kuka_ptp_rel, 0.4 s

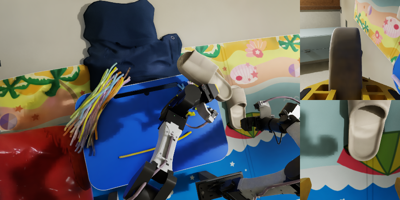R joints -51 118 61 -32 -9 -46, 234 -471 -51, 14 8 -99, -7 -99 -9, 94. L joints -40 129 87 21 37 99, 396 -233 137, 18 -94 -29, -12 28 -95, 15. Camera 331 137 952, 9 -15 -99, -19 -97 13

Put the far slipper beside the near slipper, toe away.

R: PTP_REL {A1 -0.44, A2 -5.39, A3 4.52, A4 -14.01, A5 -20.63, A6 -16.79}
R: GRIP(94.0)
L: PTP_REL {A1 0.00, A2 0.00, A3 0.00, A4 0.01, A5 -0.07, A6 0.00}
L: GRIP(0.0)
